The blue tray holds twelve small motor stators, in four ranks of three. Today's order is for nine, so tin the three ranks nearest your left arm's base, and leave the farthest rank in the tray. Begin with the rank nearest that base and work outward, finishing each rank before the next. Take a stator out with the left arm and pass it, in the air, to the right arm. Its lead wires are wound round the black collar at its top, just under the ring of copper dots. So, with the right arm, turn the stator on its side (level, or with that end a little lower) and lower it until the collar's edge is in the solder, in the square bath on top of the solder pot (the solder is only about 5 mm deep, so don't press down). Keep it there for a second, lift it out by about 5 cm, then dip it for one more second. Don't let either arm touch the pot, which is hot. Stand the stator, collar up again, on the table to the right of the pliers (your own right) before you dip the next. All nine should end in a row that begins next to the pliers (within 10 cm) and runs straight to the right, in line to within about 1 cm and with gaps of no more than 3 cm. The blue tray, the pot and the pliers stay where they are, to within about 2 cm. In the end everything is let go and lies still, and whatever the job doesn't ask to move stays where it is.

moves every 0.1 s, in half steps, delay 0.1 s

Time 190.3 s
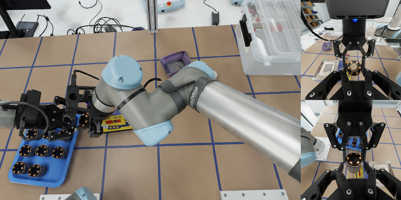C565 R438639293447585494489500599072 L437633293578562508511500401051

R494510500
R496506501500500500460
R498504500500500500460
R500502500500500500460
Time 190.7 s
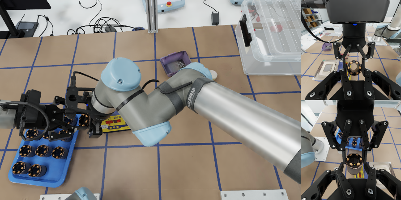C565 R437641293447585494489500599072 L437633293578562508511500401051

hold
R500500500500500500460
R500500500500500500460
R500500500500500500460 L500500502500500500519
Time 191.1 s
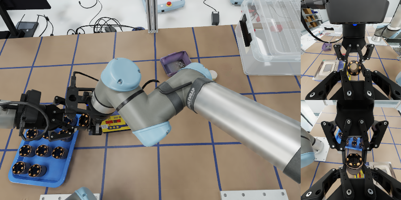C565 R437641293447585494489500599051 L437633293578562508511500401051

R500500500500500500460 L500500502500500500519
R504494499 L494492500500500500519
R508486500 L487486499500500500519
R515478500 L481478499500500500515
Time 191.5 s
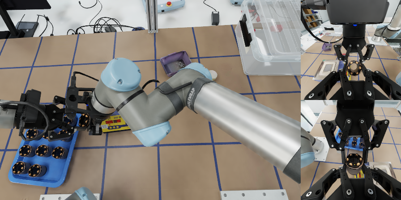C565 R437641293448585494489500599051 L437633293578561508511500401070

R519466503 L474474496
R524460504 L470470497
R524458504 L470468495
R518464506 L476474496
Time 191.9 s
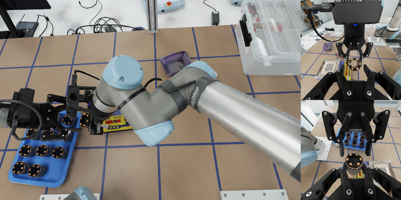C565 R439638293448585494489501599051 L434629293578561509511500401070

R512472505 L483482496
R507480504 L489490497
R503486503 L495496497
R503490503
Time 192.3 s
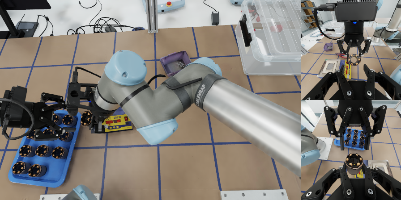C565 R441635293448585494489501599051 L432627293578561509511500401070

R500492502
R500494502
hold
hold
